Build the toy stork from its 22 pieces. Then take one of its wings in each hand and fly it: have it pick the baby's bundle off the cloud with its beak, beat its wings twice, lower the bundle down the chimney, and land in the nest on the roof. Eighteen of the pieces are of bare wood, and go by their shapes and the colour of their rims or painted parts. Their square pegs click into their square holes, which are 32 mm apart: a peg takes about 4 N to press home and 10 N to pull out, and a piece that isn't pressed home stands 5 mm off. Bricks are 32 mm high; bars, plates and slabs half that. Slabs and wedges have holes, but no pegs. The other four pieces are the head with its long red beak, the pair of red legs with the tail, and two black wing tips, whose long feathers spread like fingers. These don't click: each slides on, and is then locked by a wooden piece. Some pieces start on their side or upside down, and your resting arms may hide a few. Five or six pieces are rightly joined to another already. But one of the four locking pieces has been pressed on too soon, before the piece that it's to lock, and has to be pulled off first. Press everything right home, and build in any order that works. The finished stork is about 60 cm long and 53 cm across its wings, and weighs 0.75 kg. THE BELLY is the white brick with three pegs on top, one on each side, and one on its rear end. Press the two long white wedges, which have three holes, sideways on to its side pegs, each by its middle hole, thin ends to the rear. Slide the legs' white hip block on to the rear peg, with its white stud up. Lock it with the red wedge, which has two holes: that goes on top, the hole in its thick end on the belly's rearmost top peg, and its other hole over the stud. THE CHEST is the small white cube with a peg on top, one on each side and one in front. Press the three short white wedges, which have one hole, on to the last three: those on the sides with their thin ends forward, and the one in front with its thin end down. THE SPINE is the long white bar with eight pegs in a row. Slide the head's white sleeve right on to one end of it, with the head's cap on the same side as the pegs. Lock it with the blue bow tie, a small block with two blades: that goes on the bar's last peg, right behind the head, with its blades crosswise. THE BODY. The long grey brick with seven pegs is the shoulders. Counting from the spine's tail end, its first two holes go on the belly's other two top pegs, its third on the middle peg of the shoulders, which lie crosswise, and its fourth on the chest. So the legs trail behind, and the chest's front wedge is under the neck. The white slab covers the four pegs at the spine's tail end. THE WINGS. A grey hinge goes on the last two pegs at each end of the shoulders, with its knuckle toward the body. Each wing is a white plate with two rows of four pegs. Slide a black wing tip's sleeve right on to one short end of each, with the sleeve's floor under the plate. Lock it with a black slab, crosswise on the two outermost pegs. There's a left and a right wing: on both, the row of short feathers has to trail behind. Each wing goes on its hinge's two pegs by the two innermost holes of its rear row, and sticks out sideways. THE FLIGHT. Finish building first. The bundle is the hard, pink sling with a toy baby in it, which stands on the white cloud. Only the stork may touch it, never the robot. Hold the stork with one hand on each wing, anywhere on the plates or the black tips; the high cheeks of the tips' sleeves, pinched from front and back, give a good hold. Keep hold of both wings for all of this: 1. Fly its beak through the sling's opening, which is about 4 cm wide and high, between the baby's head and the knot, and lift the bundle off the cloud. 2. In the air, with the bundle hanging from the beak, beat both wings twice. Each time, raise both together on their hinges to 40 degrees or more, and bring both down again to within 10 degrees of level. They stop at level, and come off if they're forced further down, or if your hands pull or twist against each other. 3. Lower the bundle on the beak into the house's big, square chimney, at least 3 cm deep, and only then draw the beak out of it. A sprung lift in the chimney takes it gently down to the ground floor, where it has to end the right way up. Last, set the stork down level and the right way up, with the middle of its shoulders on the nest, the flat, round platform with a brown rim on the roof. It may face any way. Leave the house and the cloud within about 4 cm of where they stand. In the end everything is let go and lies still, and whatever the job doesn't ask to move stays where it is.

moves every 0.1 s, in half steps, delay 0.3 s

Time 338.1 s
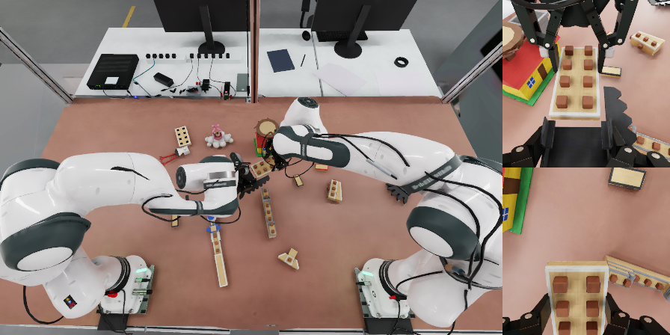C564 R518715363472595488549503413063e601601284 L498714350558573536550504413071e400599280

R496504506
R496502504
R496500504
R496498504
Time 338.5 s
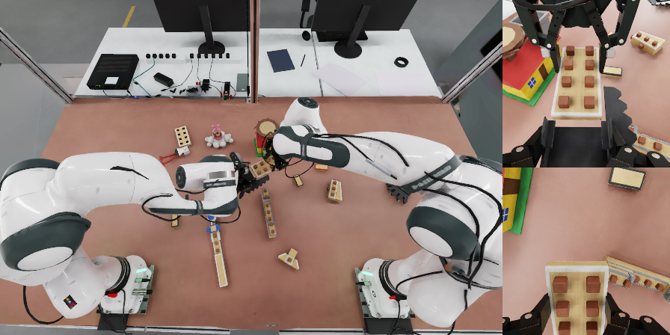C564 R518715363473595488549503413063e601601284 L497714350558573536550504413071e400599280

L498502498
L498502498
hold
hold
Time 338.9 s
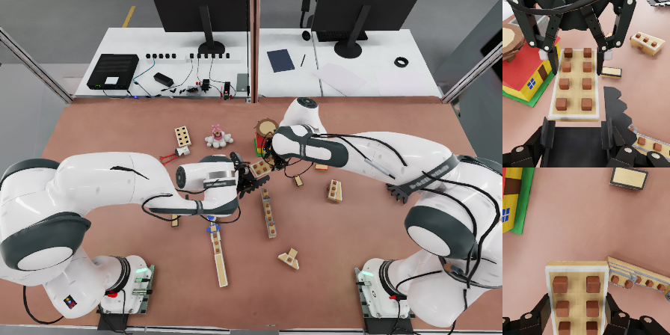C564 R518716364473595488549503413063e600601284 L498713350558573536549504413071e400599280

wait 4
L498506508
L498514516496500498490
L498514516
L500512514
L502506510
L506502504
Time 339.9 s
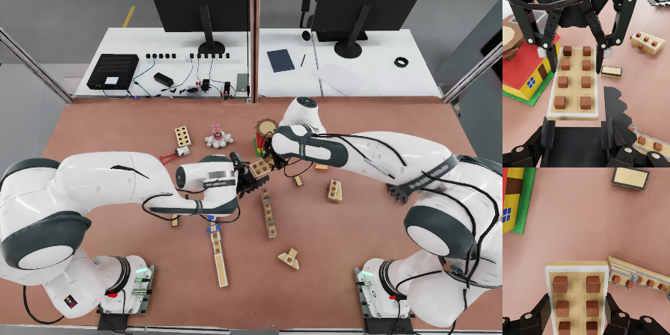C564 R517715364473595488549503413063e600601284 L497714351558573536550503413071e400599281

L510500502
L510498502e508500494
L508500504e508502494
L506502502
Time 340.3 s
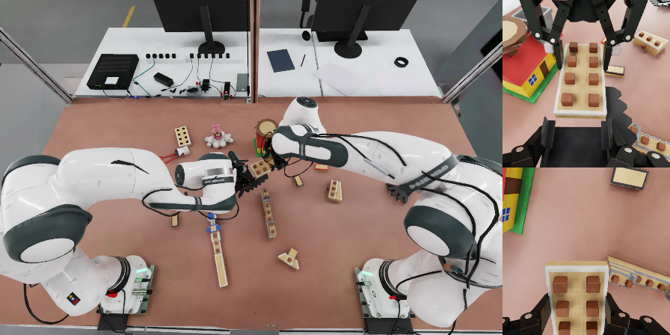C564 R517716364473595488549503413063e600601284 L496716352559573535550501414071e400600283

L504504496
hold
hold
L498498504
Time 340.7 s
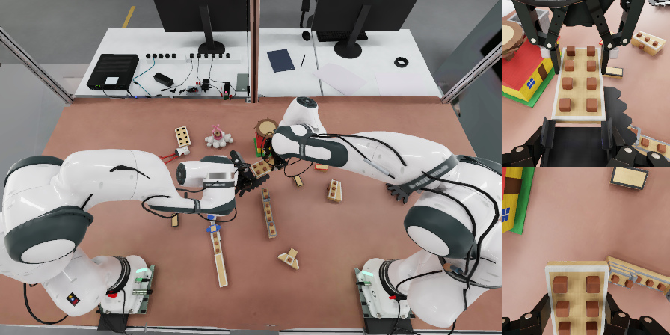C564 R517716364473595488549503413063e600601284 L498716352559573534549502413071e400600283

L500498504
hold
hold
L502498502
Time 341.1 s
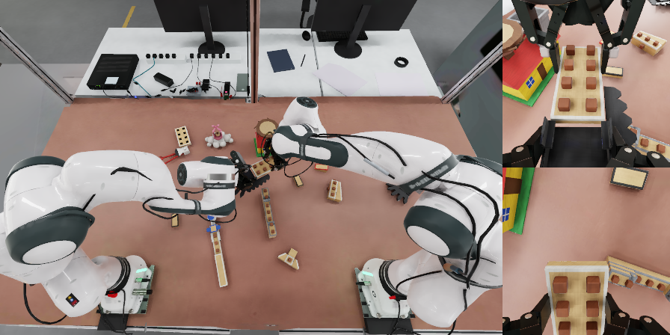C564 R517716364473595488549503413063e600601284 L498716353559573535549502413071e401600282

L504498502
L506500502
L508500504
L510500504
